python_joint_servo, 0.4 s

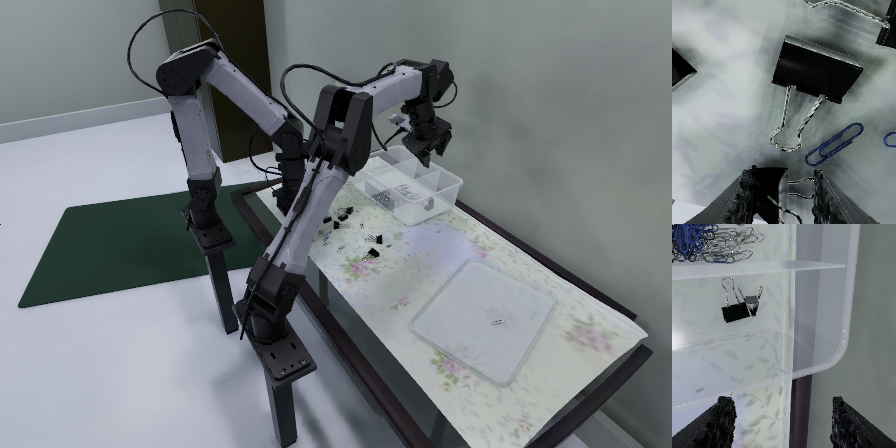R joints 19 133 134 -65 5 -73, 524 -31 167, 44 6 -90, 90 0 44, 45. L joints -29 89 43 -44 0 -47, 200 88 13, 0 0 -100, 31 -95 0, 28. Camera -153 -679 631, 42 69 -59, 85 -52 0
right.servo_j([0.335, 2.322, 2.335, -1.131, 0.086, -1.274])
right.gripper.move(0.045)
left.servo_j([-0.503, 1.555, 0.753, -0.763, -0.004, -0.828])
left.gripper.move(0.028)

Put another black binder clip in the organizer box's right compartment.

right.servo_j([0.347, 1.891, 1.578, -0.904, 0.078, -0.545])
left.servo_j([-0.508, 1.513, 0.790, -0.930, 0.002, -0.854])
left.gripper.move(0.000)
